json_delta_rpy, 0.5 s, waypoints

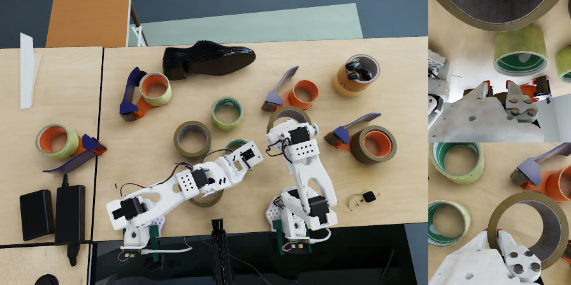R 181 -162 111, 29 -1 -96, 39 -91 12, 8. L 112 -67 91, 25 -64 -73, 91 41 -4, 22. Camera 6 14 696, 26 -3 -96, -5 -100 2

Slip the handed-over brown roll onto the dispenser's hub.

{"right": {"position": {"x": -20.9, "y": 72.8, "z": 5.4}, "rotation": {"roll": 0.1, "pitch": -1.7, "yaw": 25.2}, "grip": 0.00}, "left": {"position": {"x": 22.8, "y": 55.4, "z": 76.2}, "rotation": {"roll": 2.1, "pitch": -1.5, "yaw": 6.4}}}
